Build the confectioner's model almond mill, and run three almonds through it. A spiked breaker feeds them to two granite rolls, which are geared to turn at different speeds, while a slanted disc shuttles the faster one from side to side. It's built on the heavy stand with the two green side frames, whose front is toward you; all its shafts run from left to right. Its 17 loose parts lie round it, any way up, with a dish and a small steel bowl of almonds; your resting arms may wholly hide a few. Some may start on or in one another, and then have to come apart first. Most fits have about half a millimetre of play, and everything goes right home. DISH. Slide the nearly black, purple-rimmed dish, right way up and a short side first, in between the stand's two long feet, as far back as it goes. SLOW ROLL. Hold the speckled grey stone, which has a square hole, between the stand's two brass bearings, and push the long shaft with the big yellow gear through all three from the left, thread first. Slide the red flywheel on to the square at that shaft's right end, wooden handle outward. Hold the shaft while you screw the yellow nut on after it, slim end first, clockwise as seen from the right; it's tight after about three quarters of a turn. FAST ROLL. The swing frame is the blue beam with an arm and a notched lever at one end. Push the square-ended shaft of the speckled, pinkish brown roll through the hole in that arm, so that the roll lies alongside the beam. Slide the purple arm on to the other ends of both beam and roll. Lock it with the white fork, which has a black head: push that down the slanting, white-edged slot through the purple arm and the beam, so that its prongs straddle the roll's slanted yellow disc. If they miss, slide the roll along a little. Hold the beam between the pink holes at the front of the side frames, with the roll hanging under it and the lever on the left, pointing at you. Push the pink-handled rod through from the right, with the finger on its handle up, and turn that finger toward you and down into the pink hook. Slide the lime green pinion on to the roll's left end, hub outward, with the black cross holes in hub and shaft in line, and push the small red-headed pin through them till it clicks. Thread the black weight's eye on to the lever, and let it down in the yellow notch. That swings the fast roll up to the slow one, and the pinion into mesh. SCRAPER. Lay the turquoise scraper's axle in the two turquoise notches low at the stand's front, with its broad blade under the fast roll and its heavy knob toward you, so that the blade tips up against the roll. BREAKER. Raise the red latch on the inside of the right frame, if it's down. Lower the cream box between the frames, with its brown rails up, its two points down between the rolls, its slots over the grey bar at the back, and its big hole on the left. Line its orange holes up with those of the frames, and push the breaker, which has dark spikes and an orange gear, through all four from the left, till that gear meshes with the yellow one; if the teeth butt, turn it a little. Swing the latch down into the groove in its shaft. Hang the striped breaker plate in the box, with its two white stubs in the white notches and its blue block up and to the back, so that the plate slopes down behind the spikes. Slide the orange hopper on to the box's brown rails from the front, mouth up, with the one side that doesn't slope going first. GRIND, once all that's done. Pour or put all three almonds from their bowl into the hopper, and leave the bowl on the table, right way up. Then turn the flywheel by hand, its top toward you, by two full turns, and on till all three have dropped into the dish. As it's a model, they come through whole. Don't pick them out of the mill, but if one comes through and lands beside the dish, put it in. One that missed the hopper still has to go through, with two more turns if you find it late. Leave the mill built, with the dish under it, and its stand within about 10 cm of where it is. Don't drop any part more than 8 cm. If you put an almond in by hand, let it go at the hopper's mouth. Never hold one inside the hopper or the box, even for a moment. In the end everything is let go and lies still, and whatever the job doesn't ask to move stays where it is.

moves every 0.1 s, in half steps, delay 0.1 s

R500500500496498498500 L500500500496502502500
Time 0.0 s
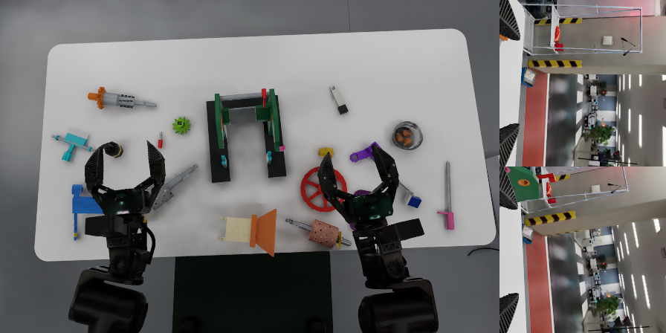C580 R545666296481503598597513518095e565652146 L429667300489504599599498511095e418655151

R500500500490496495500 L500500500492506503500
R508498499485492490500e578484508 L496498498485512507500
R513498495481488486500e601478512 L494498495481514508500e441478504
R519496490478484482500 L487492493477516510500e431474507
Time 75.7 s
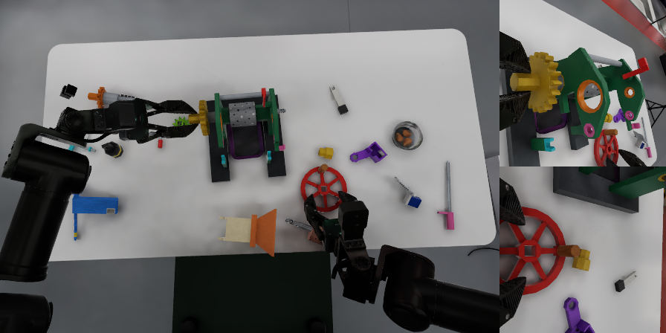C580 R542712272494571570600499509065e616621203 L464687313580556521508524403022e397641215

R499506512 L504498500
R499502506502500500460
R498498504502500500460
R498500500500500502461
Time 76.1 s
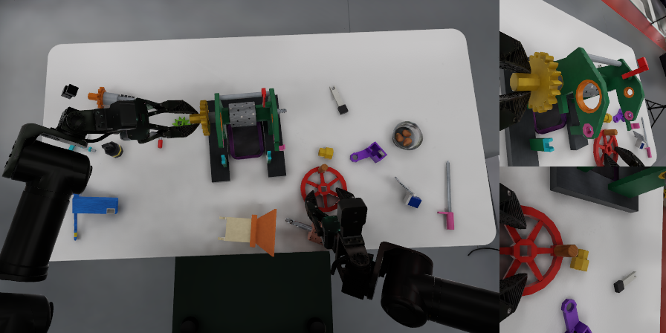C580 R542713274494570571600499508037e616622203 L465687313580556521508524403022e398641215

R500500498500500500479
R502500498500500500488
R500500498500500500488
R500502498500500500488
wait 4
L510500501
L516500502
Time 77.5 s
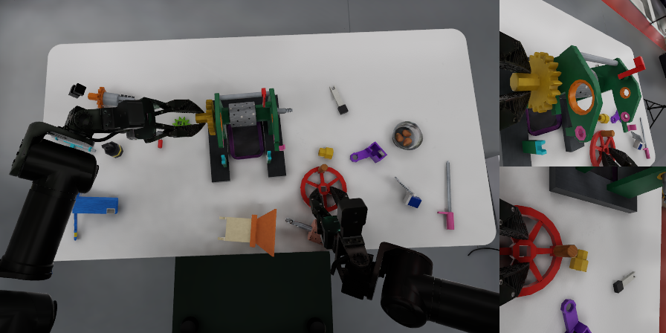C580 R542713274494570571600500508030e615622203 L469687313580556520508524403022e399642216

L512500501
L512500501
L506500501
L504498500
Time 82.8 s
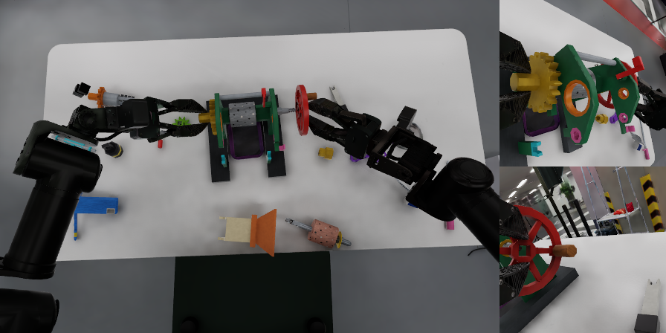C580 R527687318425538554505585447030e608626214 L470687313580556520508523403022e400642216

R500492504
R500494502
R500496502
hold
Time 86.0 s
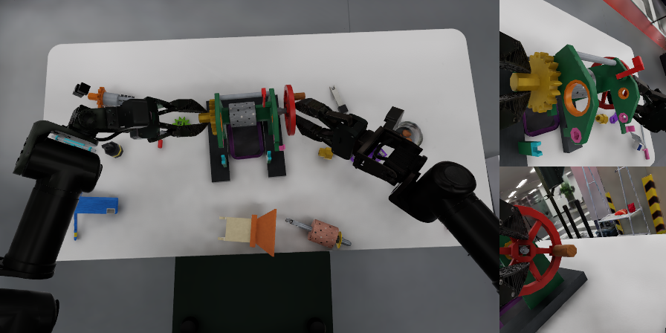C580 R519686317425538555505585447030e605632212 L470687313580556520508523403022e400642216

R484500498
R488502499504500500490
R490502499508500501490
R492502497500500500490
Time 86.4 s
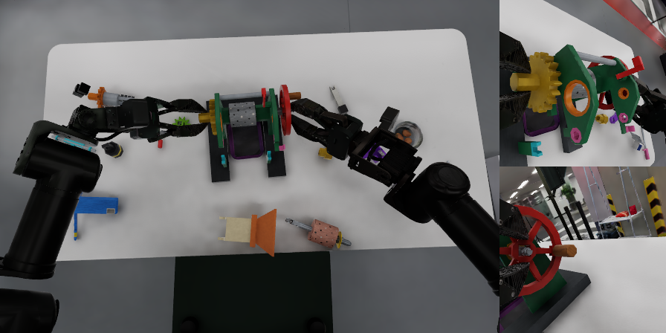C580 R517686317425536556505587450030e604633212 L470687313580556520508523403022e400642216

R494500497492500499490
R494498499492500499490e492510495
R496500500492500499490e492512495
R496500500500500500490
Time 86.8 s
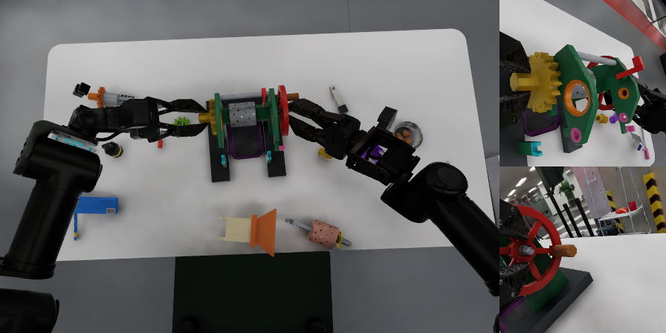C580 R516686317425540554505584445030e604634212 L470687313580556520508524403022e400642216

R500500500506500501490
hold
hold
hold
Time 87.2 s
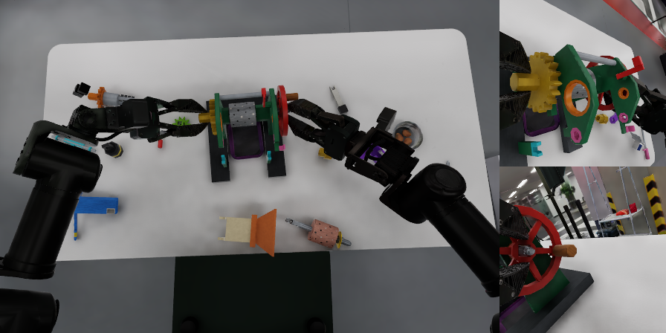C580 R515686317425538555505585447030e603634211 L470687313580556520508524403022e400642216

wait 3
R494500499
R490500499
R490500499504500500490
R492502499508500499490
R492502499500500500490
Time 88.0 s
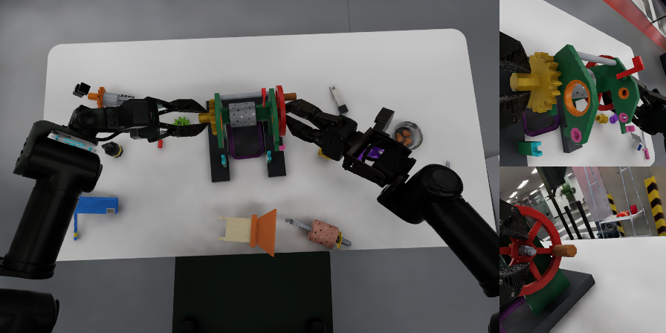C580 R514686317425537556505586450030e603635211 L470687313580556520508524403022e400642216

R492500499494500499490
R494500499492500499490
R494498499492500499490
R496500500498500500490
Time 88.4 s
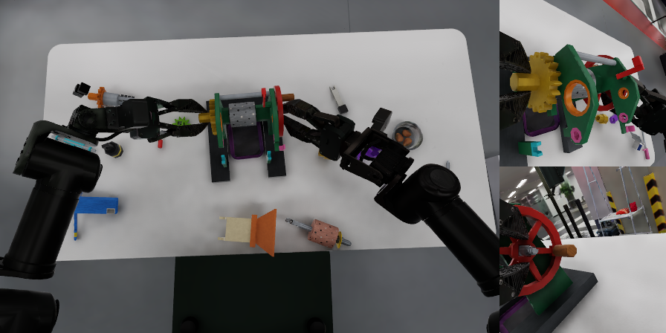C580 R513686317426539554505584446030e602635211 L470687313580556520508524403022e400642216

R498500498506500501490e493512491
R498500500e493512491
hold
hold
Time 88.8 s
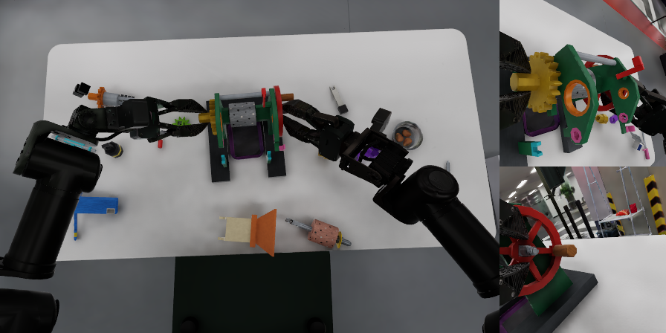C580 R513686317426538555505585448030e602636210 L470687313580556520508524403022e400642216

hold
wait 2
R498500500500500500520
R498500500500500500520
R500500500500500500516
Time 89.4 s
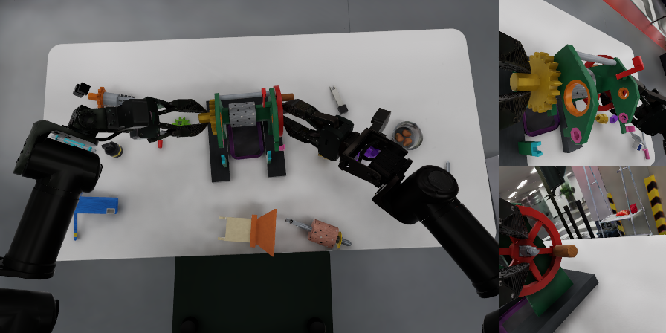C580 R512686317425538555504585448042e602637211 L470687313580556520508524403022e400642216

R504502500500500498507
R504502500
hold
hold
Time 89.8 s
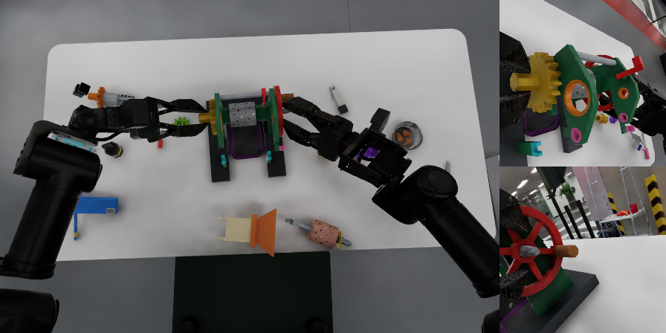C580 R512686317426538555505585448048e602636210 L470687313580556520508524403022e400642216

hold
R509496493
R517492488
R532486477
R541480470
R539480470507492495515
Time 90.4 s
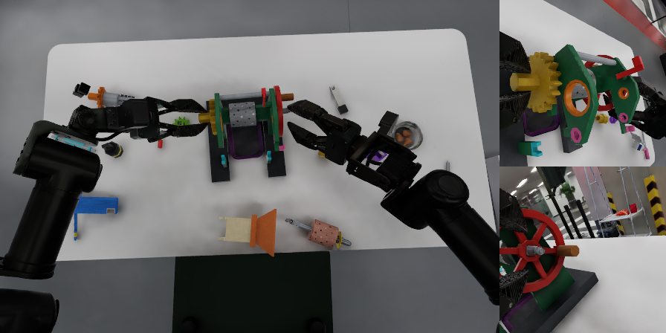C580 R519683312425538554507586449050e607632207 L470687313580556520508524403022e400642216

R533482473515484491515
R532486481521480488511e515482495
R533492487524478484500
R531494491526478484500
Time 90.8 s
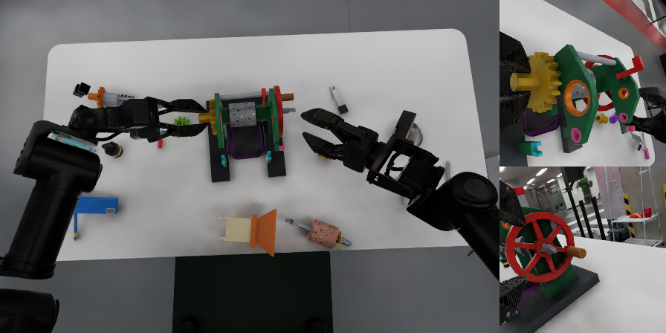C580 R524681306421538548522591465062e611628206 L470687313580556520508524403022e400642216

R531498493526478484500
R529502493524478484500
R529504493524478484500
R531504493526478484500
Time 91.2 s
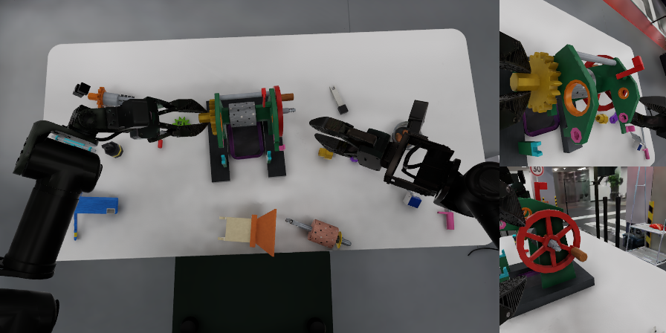C580 R530682304417539541537592488062e612625209 L470687313580556520508524403022e400642216

R531506493526478484500
R531510493524476484500
R531510493524476484500
R531510495525478486500
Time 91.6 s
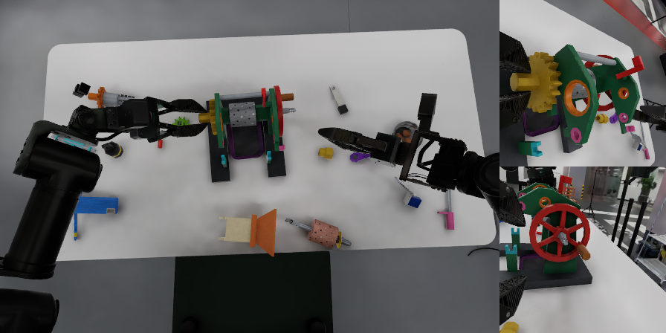C580 R536685302416542534547588509062e612622211 L470687313580556520508524403022e400642216

R531514491526478484500
R531516489524476484500
R529512491524476484500
R529514493524478484500
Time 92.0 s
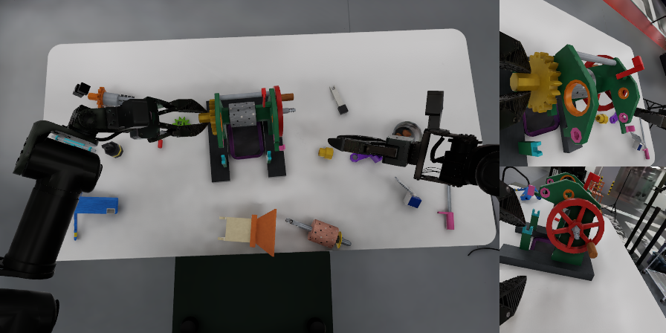C580 R543689299416547527554576537062e613620212 L470687313580556520508524403022e400642216

R529516489524476484500
R527518489526476484500
R527518491525476486500
R525520488523476486500
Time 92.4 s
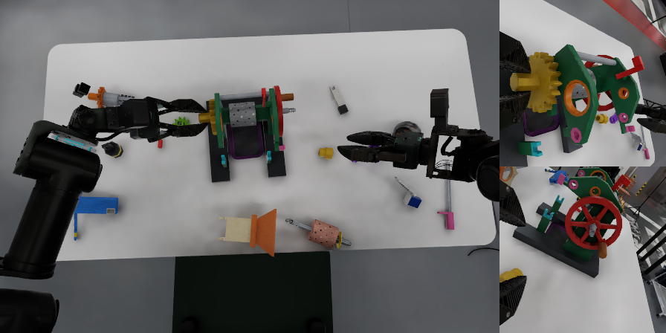C580 R549693297417552521553561560062e614618211 L470687313580556520508524403022e400642216

R525520490524478484500
R523518492524476484500
R519518490524476484500
R515520493524478484500
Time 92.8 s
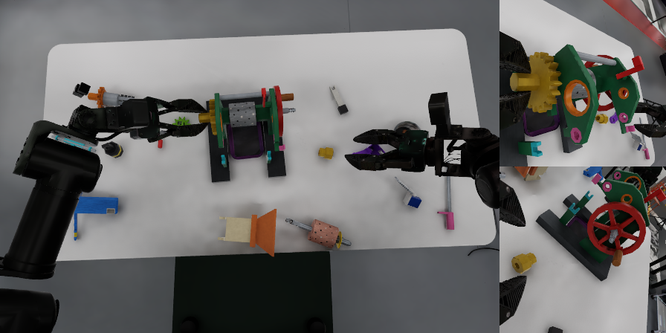C580 R554697296421558517547541578062e615618210 L470687313580556520508524403022e400642216

R515520491524476484500
R509522491523476486500
R507522493523476486500
R501524494522476484500
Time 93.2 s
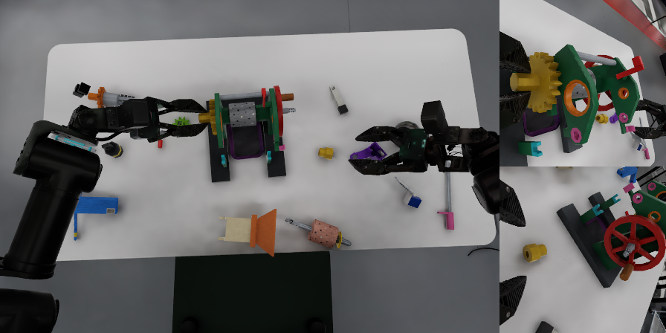C580 R556701295425565514535521591062e615618210 L470687313580556520508524403022e400642216

R494524495522478484500
R492512499513486493500e494514497
R490508499508490497500e494514497
R490510503511492495500
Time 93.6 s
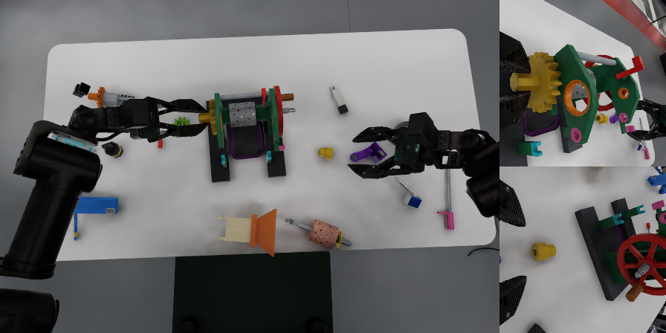C580 R555704295428568513526508596062e614619210 L470687313580556520508524403022e400642216

R488512501511490493500
R488510499506492497500
R488508499504494498500
R490510501506494497500
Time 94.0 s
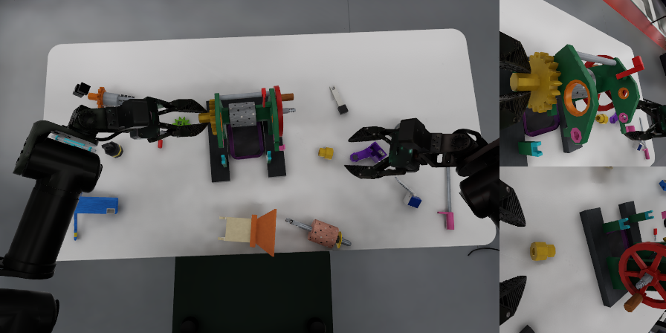C580 R554706295430570513521503598062e614621210 L470687313580556520508524403022e400642216

R490508503506494497500
R494502501
hold
hold
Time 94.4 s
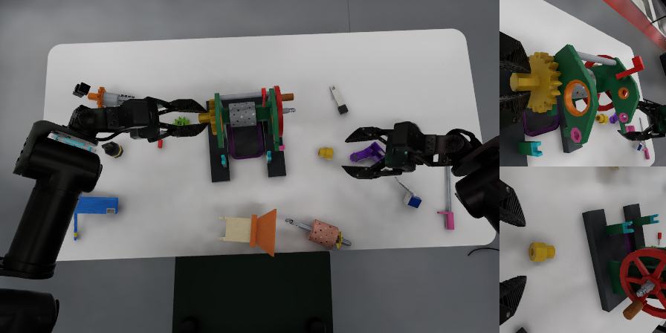C580 R553706295430571513519500598062e613622211 L470687313580556520508524403022e400642216

hold
R487510505
R477520506500500498500
R478518502
R484514502
R486514503
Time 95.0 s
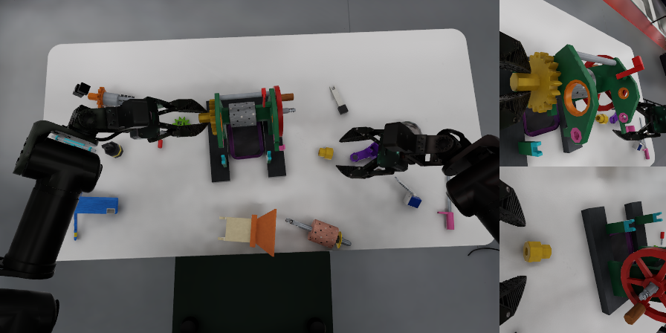C580 R549710296431571513519500598062e611624212 L470687313580556520508524403022e400642216

R486514503
R488512503
R490510503
R490510501
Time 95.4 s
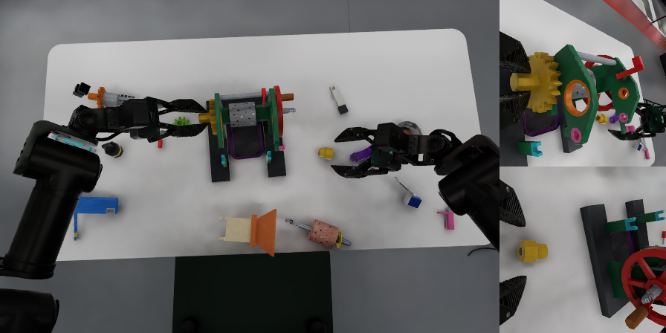C580 R547712296431571513519500598062e609625213 L470687313580556520508524403022e400642216

R490512501
R492510501
R496506500498500498460
R498502500498500498460
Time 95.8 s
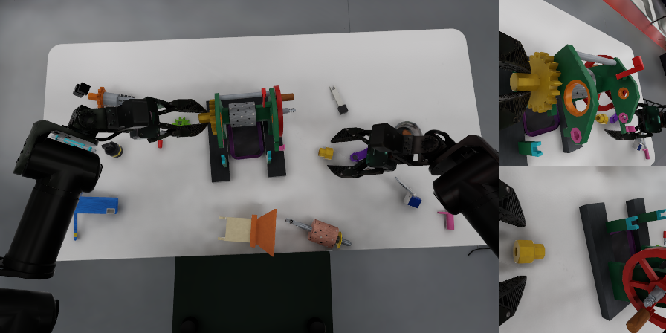C580 R545714296432572513519500598045e608626214 L470687313580556520508524403022e400642216

R498500502500500500462
R498500500500500500480
R498500500500500500488
R498500500500500500488
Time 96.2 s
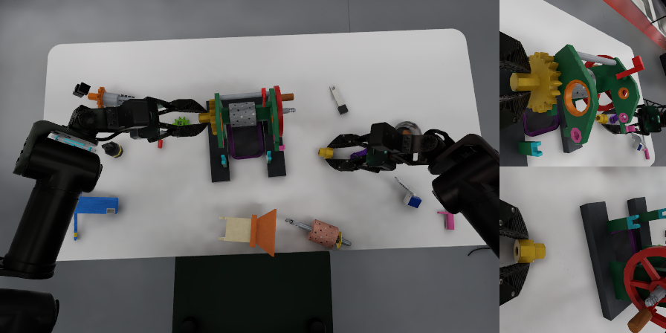C580 R545714297432572513519500598029e609625214 L470687313580556520508524403022e400642217

R500500500500500500488
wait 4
R500480500 L500500500494500499490
R500458500 L500500500488500499490
R501444506516498500490 L502498500482500498490
R501442508530496499490 L502500500476500498490
R500456502534494499490 L502500500468500497490
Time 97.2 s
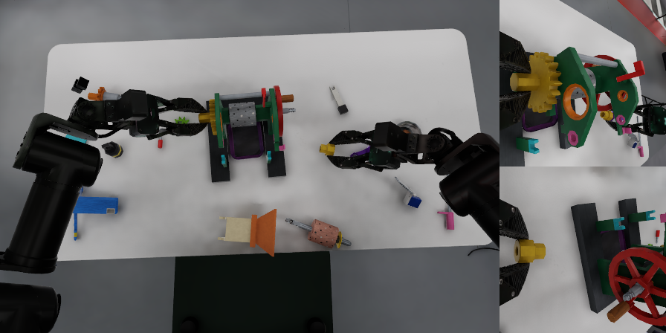C580 R545703298432570522517486597029e613621210 L470687313581558511508508401022e402639222

R498466504536494498490 L502498500464500496490
R497474510536494498490 L502498500462500498490
R497476514536494498490 L502498500462500496490
R496480518536494498490 L502498500462500496490
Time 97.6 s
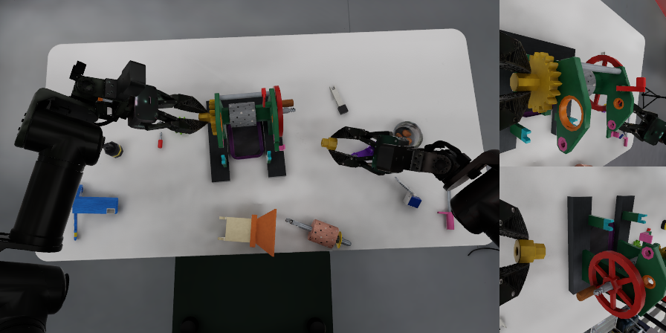C580 R544697301432564537513462591029e617618206 L470687313582557498508484402022e408635230

R496482520536494500490 L502498500462500496490
R498484524536496500490 L502498500468500497490
R495486526536496498490 L502498500474500497490
R491486527536494498490 L502498500480500498490
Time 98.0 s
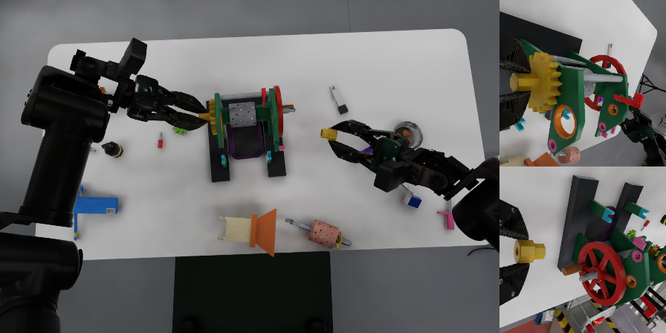C580 R543693307431552550509437577029e616620205 L470687313583553485508462408022e415629239

R491486527536496500490 L502498500484500498490
R493486529536496500490 L502498500492500499490
R491488527536496498490
R491488529536496498490e477534506
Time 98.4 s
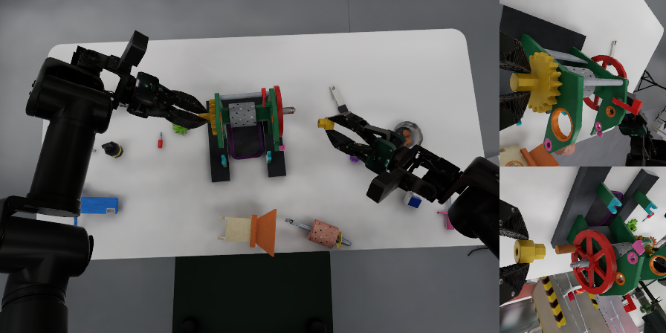C580 R541690313430537561505418556029e613624206 L470686313583552481507456410022e420625244

R487488527536494500490e473536509
R487490525536496500490 Le497490506
R488492523536496500490 Le497488506
R480488520536496500490
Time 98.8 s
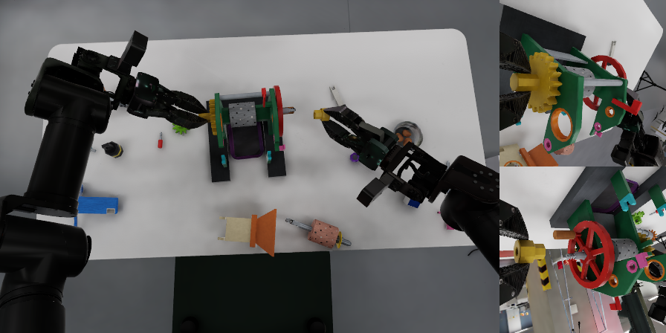C580 R537687318427518566502404528029e608631208 L470687313583552481508456411022e420624244

R478492518536496498490
R485496509520498500490
R487500507512500499490
R485498505516500500490
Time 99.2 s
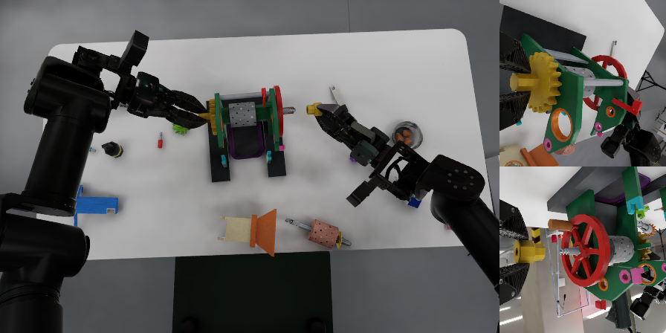C580 R534686319426509567500401513029e604634211 L470687313583552481508456411022e419624244

R482498500514498499490
R488500501510498499490
R490500503508500499490
R486500503508500501490
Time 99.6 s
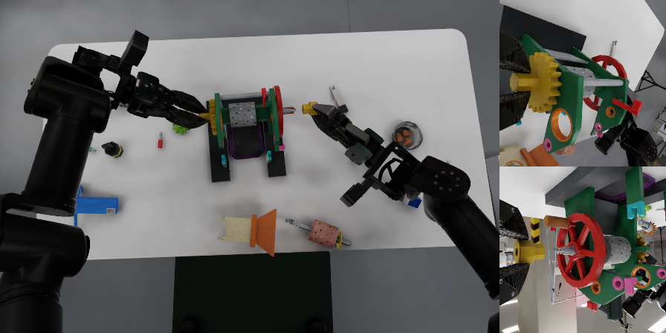C580 R530686320425502566500400503029e602636212 L470687313583552481508456411022e419624244

R484498498508498501490
R490502499 Le498490504
Le498490504
hold
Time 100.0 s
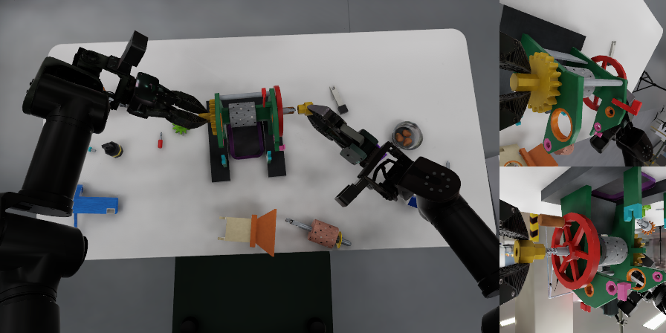C580 R529686319425501566500400501029e601637212 L470687313583552481508456411022e419623244

hold
hold
hold
R496500500500502498490
R490500497
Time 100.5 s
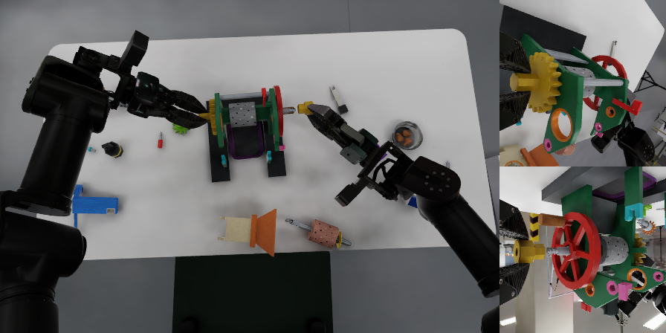C580 R528686320425501566499400501029e601637212 L470687313583552481508456411022e419623244

R491502493
R496502498
R496502500
R494500497
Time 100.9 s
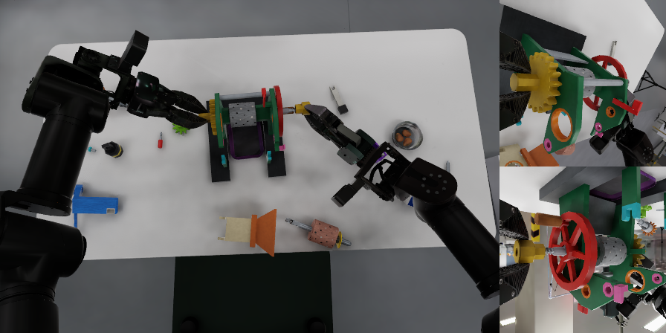C580 R527686319425501566499400501029e601637211 L470687313583552481508456411022e419623244

R494500497
R494500497
hold
R498500498
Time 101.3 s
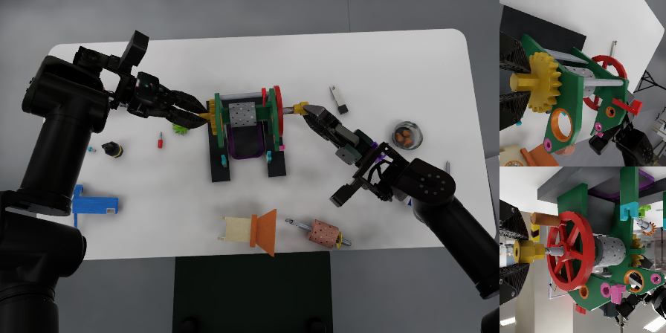C580 R526686319425501566499400501029e601637211 L470687313583552481508456411022e419623244

hold
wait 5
R494502499
R488502499
R486500499500502500490
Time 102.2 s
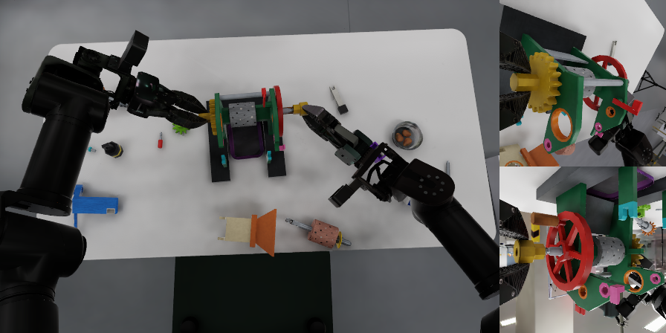C580 R525686319426501567499400501029e601637211 L470687313583552481508456411022e419623244

R490500499
R492500497
R494500499
R492498499
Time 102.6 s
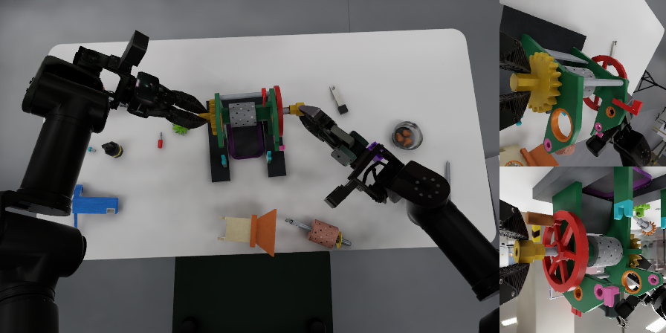C580 R523686319426501567499400501029e600638210 L470687313583552481508456411022e419623244

R492498499
R494500499
R496500500
R496500500
